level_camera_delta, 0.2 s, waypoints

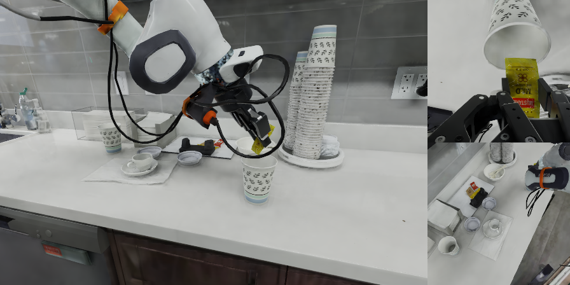R 110 173 485, 52 83 21, -36 -1 93, 36. Camera 343, -1 35 94, 100 2 0

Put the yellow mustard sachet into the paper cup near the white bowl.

R508548499499500499464
